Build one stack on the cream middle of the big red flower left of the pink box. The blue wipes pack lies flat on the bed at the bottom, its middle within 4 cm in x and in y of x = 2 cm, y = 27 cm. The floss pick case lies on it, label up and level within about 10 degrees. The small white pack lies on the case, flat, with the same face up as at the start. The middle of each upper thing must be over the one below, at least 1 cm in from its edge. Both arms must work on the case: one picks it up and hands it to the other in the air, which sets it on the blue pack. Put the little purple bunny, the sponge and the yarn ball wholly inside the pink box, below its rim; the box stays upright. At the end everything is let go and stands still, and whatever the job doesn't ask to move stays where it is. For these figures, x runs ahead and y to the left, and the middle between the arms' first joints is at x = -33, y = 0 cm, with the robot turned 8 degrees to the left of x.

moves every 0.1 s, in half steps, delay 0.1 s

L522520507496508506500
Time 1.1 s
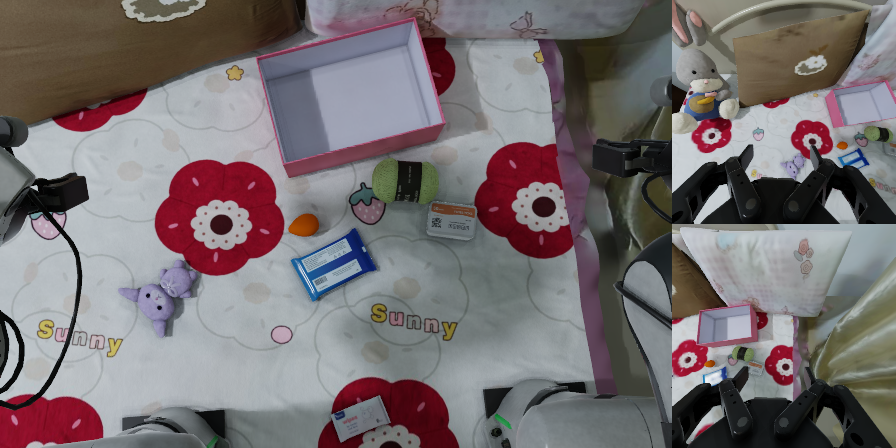C577 R588679312496587548600500508089e583639161 L411681302496588547600501507089e434640154

L541540515489514511500
L547544519489516513500
L559552524487520517500
L560554526485522517500
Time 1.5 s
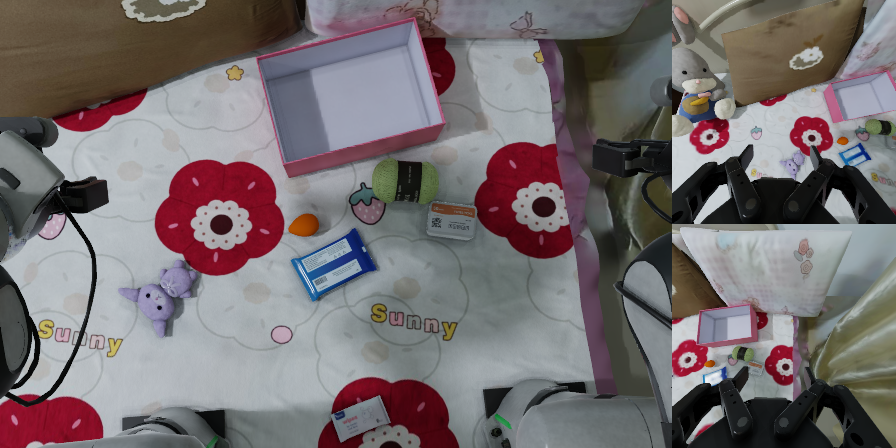C577 R588679312496587548600500508089e583639161 L416685303495590543600505502089e433638155

L566558526485524519500
L549544521487518515500
L551544519487520515500
L553546518487520517500
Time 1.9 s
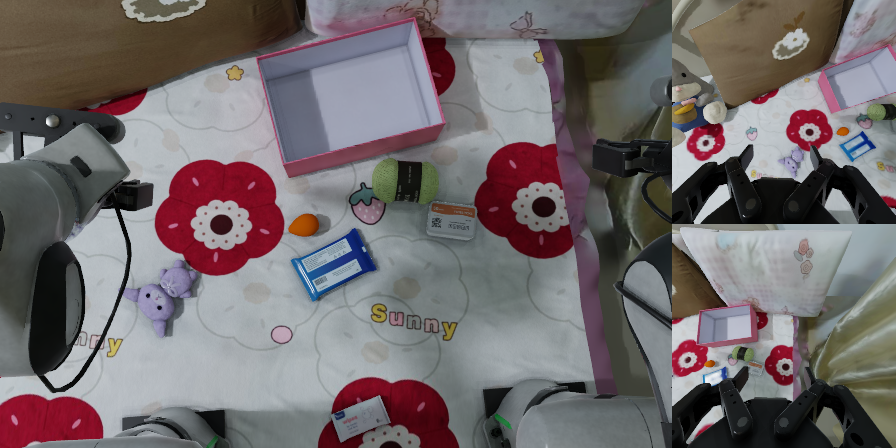C577 R588679312496587548600500508089e583639161 L426694305493593537599512491089e432633161

L563550518487524519500
L549538517489520515500
L551542513489520515500
L553544512487520515500
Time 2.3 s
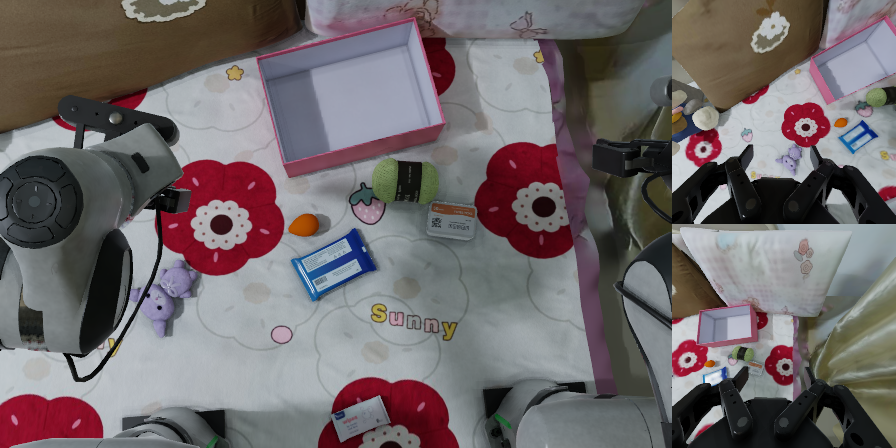C577 R588679312496587548600500508089e583639161 L435701306490595531597517480089e431628166

L563548510485522517500
L549536511489518515500
L553536510487520515500
L556538506487520513500
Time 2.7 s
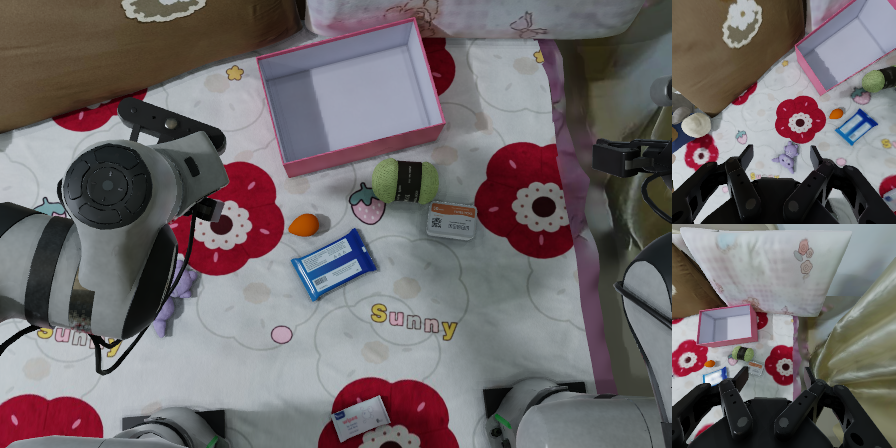C577 R588679312496587548600500508089e583639161 L443709306488596525593520469089e430624173

L566544500485522515500
L552534501489518513500
L554538500487520513500
L556540498485520513500
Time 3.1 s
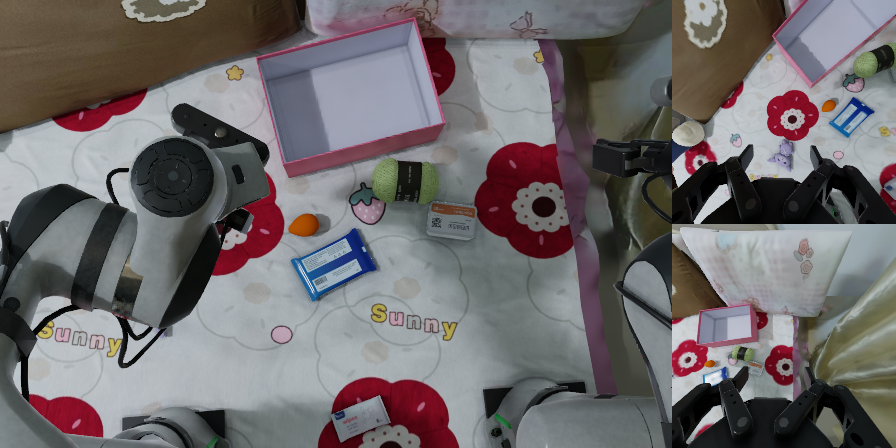C577 R588679312496587548600500508089e583639161 L452716304485597519588522458089e431620180

L565548494483522513500
L550536497487518511500
L552540495485520511500
L555544494485522511500
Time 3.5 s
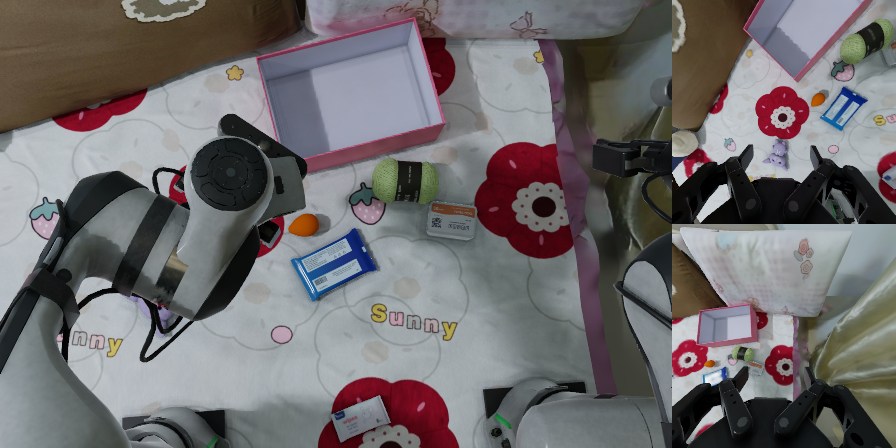C577 R588679312496587548600500508089e583639161 L460724301482598513582522448089e432617187

L561550488483524513500
L549538493485520511500
L551542491483522511500
L551544487483524511500
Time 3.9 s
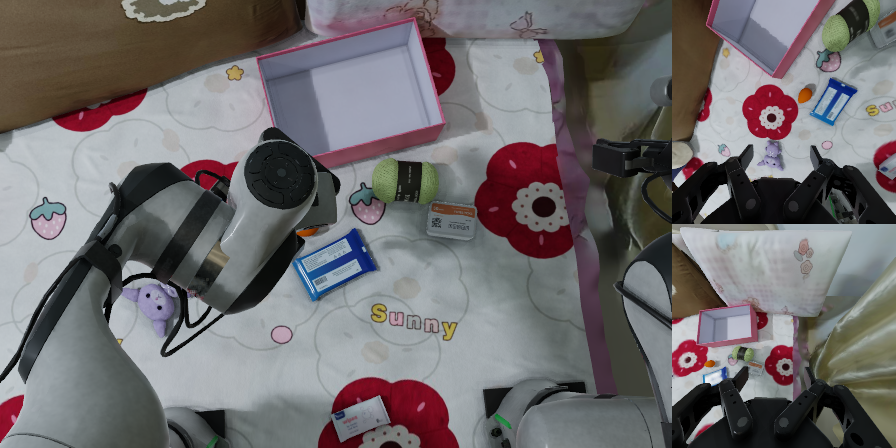C577 R588679312496587548600500508089e583639161 L468731298480598507576521438089e434615196

L557552482479528511500
L563558482477530511500
L567560488475530510500
L571562495475530510500
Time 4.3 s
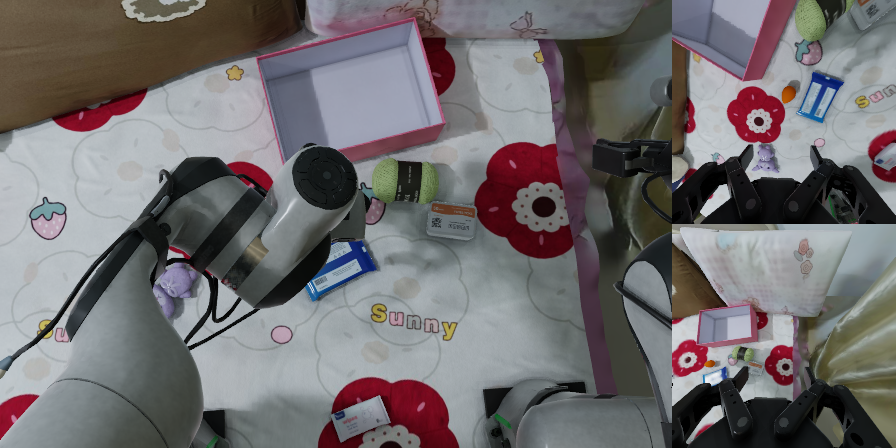C577 R588679312496587548600500508089e583639161 L477739294477597501568517428089e437613207

L572562499473530508500
L572562501473530508500
L566556504475528508500
L556544506480524507500
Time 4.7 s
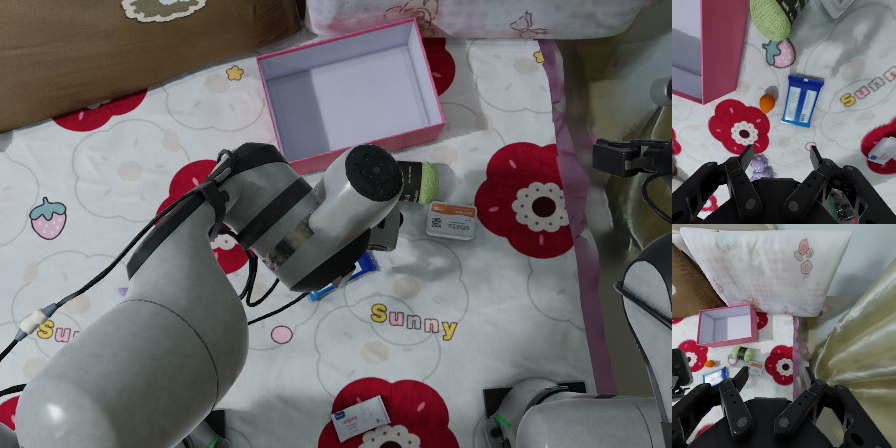C577 R588679312496587548600500508089e583639161 L487749292474596493557510419089e442614222

L546534507484520507500
L536524506486518505500
L528518508490516505500
L522512507492514505500
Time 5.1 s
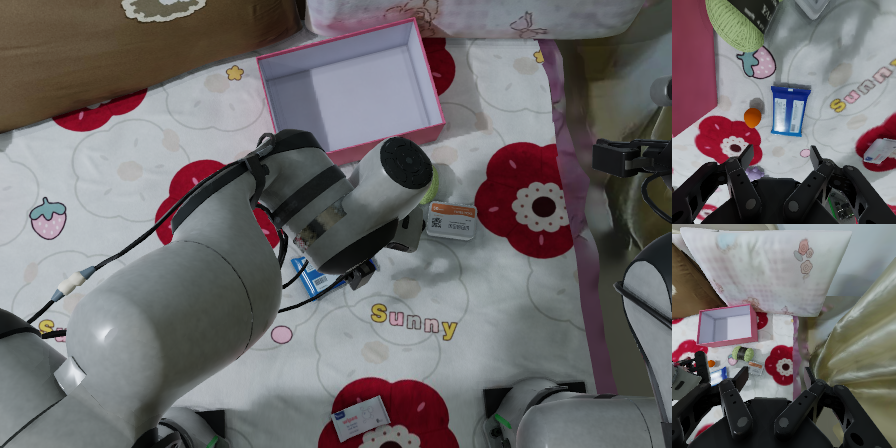C577 R588679312496587548600500508089e583639161 L494756291472595487551503414089e446617235

L518508507494514506500
L516506505494512506500
L514506505494512506500
L514506505494512506500
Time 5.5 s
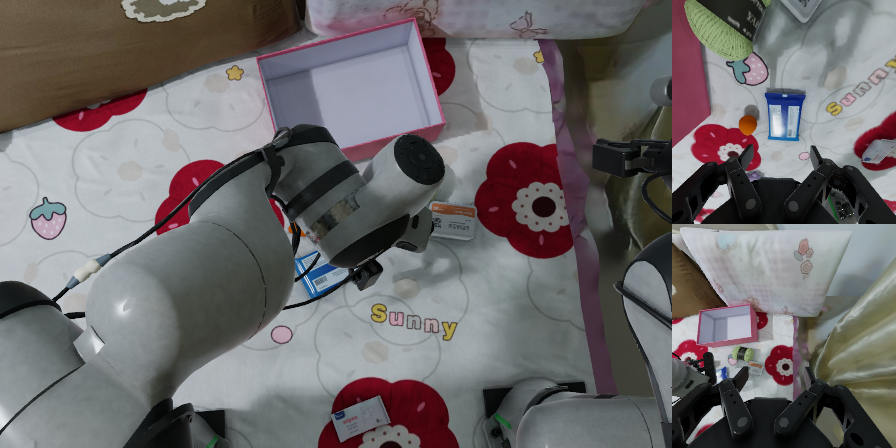C577 R588679312496587548600500508089e583639161 L497758291471594484547500412089e448619240

L514506507494512504500
L510502507496510504500
L506500506498508504500
L500496506500508504500
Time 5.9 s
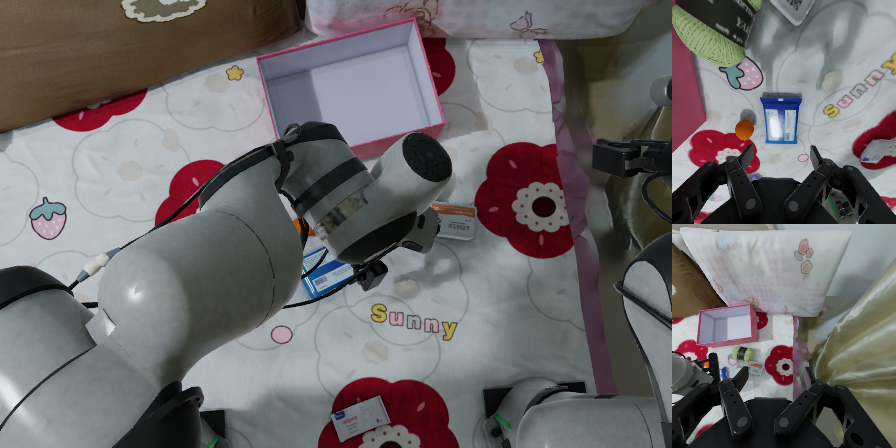C577 R588679312496587548600500508089e583639161 L499760291471594483546498411089e449620242

L498494506500508504500
L498492506500508504500
L498492506500506504500
L500494506500506504500
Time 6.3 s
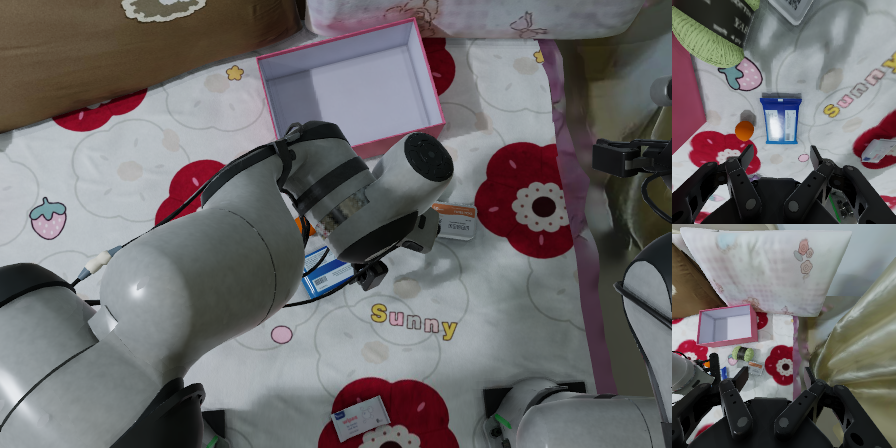C577 R588679312496587548600500508089e583639161 L499760291470594483544498410089e449620243

L500496504
hold
hold
hold
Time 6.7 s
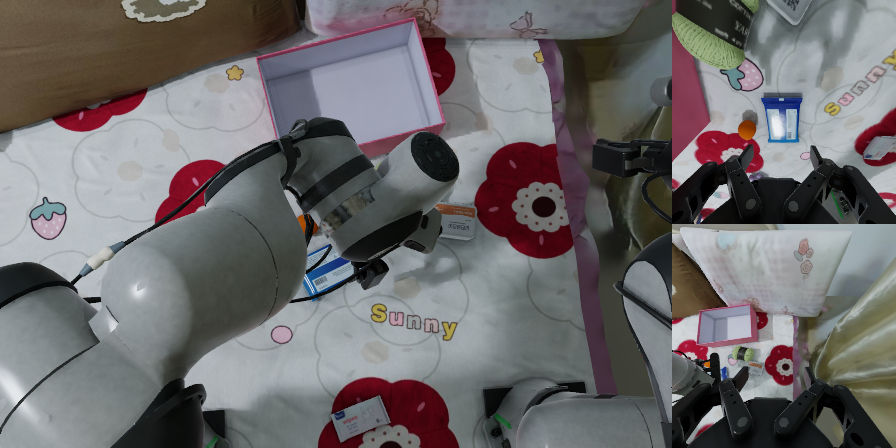C577 R588679312496587548600500508089e583639161 L499759292468593484542499409089e449620243

hold
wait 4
L504526500500498498500
L508552501
L510552501
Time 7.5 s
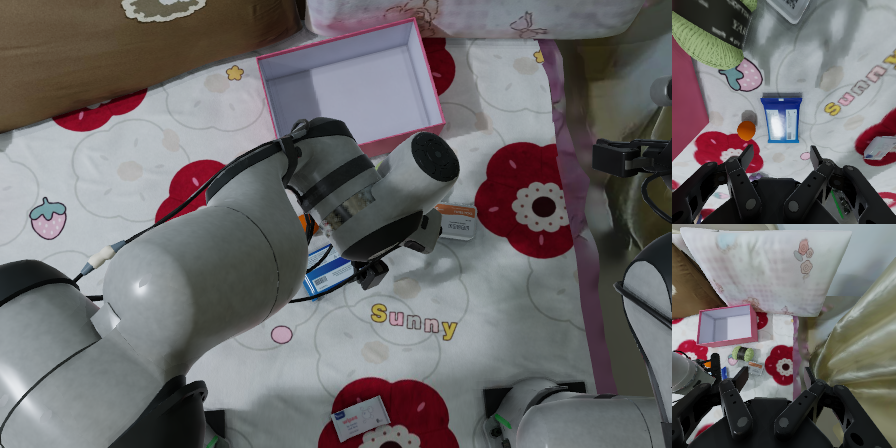C577 R588679312496587548600500508089e583639161 L499760292468593483542498409089e450621244

L512564501498496498500
L512564501500494498500
L512558505502494498500
L512548505502494498500
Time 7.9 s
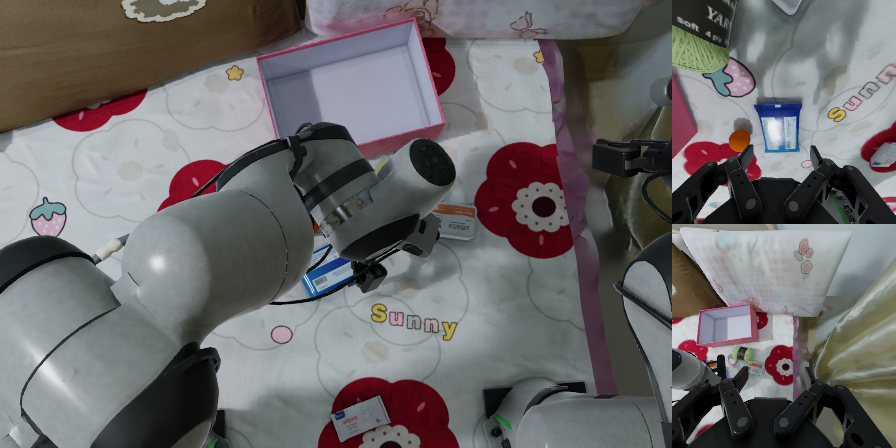C577 R588679312496587548600500508089e583639161 L499768291468593482541496409089e451624250

L512538503504494498500
L510532505504494498500
L508526505506494498500
L508522505506494498500
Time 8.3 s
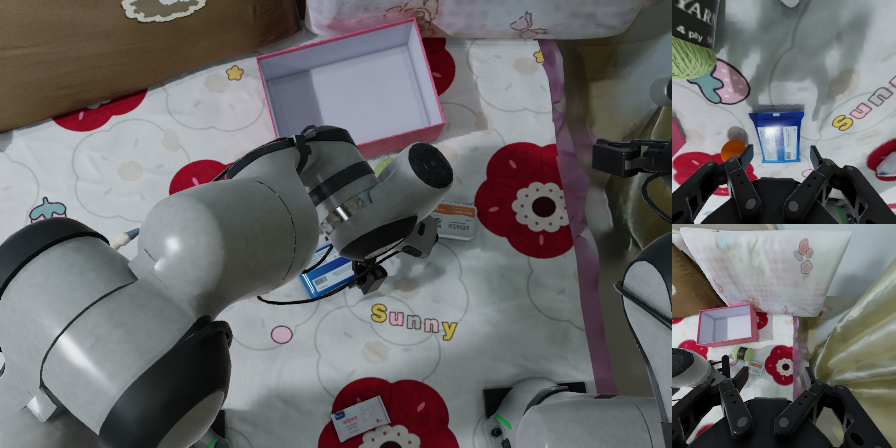C577 R588679312496587548600500508089e583639161 L500774291468593481541495409089e453627254

L508520505506494498500
L506522502504494498500
L506520502504494498500
L506520502504494498500
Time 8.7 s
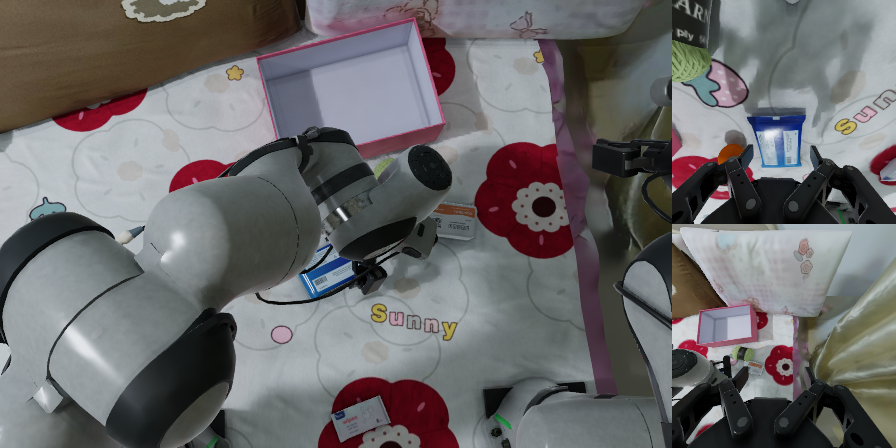C577 R588679312496587548600500508089e583639161 L500776291468593481541495409089e454628255

L506518504506494498500
L508514505506494498500
L508510503506494498500
L508508503506494498500
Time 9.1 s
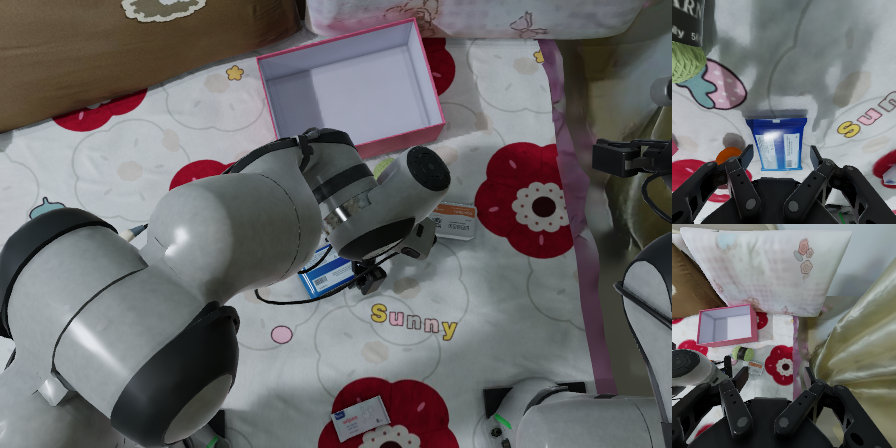C577 R588679312496587548600500508089e583639161 L500777291468593480541495409089e454629257

L506506502506494498500
L506506502506494498500
L504506500504496498500
L500504498
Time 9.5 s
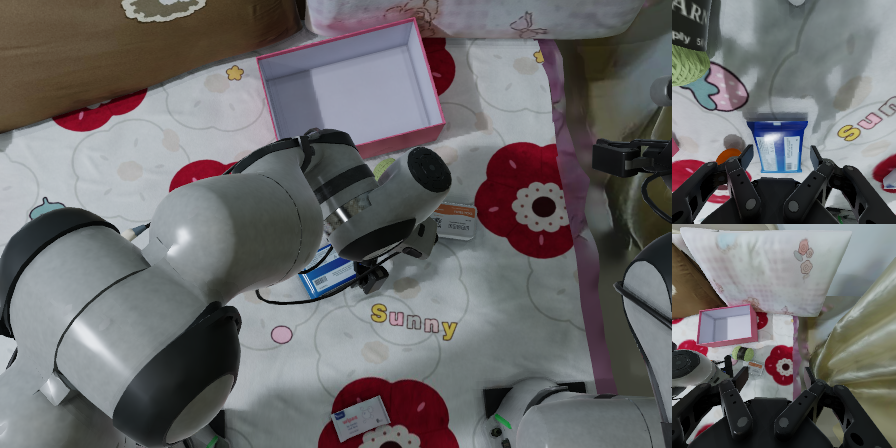C577 R588679312496587548600500508089e583639161 L501778292469593482542496409089e454629257

L498504498
L496502498
L496500498
L496500498
